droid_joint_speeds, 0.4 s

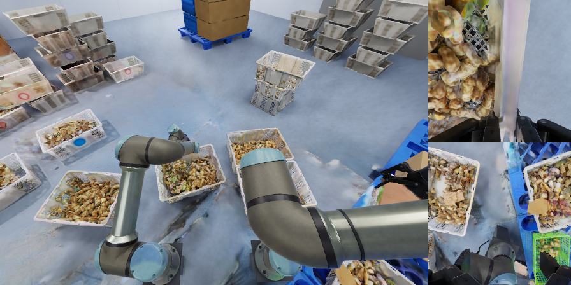R joints -1 -108 84 -56 -94 160, 111 -527 745, -6 19 -98, -94 -34 -1, 88. L joints 80 -32 81 -148 -110 62, 752 162 160, 10 -35 -93, 96 29 -1, 17. Camera -41 8 1238, 63 -1 -78, -3 -100 -1

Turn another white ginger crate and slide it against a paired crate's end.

[0.00, 0.00, 0.00, 0.00, 0.00, 0.00, 0.00, -0.03, 0.02, -0.04, 0.02, 0.01, 0.02, 1.00]
